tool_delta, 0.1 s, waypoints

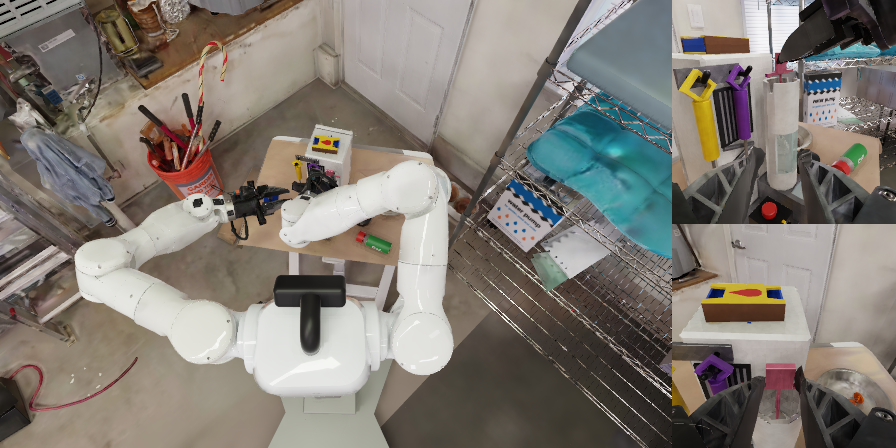R -18 940 642, 28 44 85, 96 -6 -28, 21. L -149 1007 603, 93 18 32, 33 0 -95, 31. Camera 1199, 0 89 45, 100 0 0

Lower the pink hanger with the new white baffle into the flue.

R488500505501500500479 L500500500500500500501
